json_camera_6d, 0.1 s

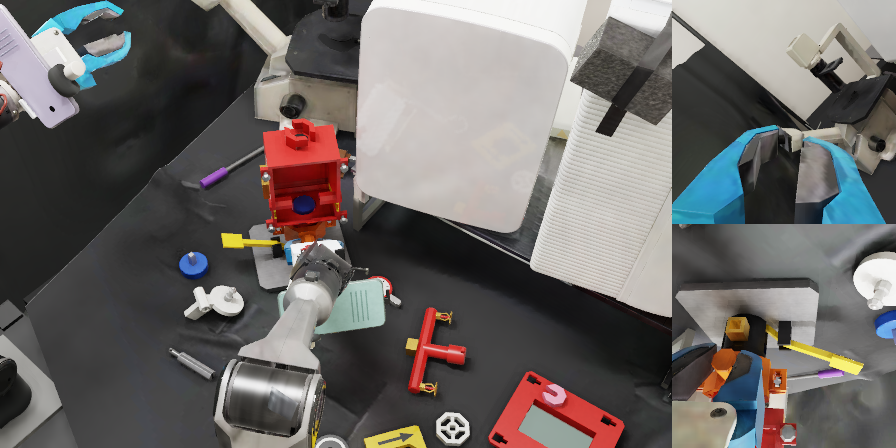R -44 38 1292, -13 -1 99, -98 15 -12, 21. L -315 -288 1141, 62 -58 53, 51 81 30, 22. Camera 1119, 0 -63 -78
{"right": {"position": [-0.044, 0.038, 1.292], "rotation": [0.150, 0.988, 0.034, -0.980, 0.153, -0.125], "gripper": 0.021}, "left": {"position": [-0.315, -0.288, 1.141], "rotation": [0.603, -0.083, -0.793, 0.507, 0.808, 0.300], "gripper": 0.022}}

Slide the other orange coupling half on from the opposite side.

{"right": {"position": [-0.044, 0.034, 1.294], "rotation": [0.150, 0.988, 0.035, -0.981, 0.153, -0.121], "gripper": 0.000}, "left": {"position": [-0.315, -0.288, 1.142], "rotation": [0.602, -0.084, -0.794, 0.508, 0.807, 0.300], "gripper": 0.023}}
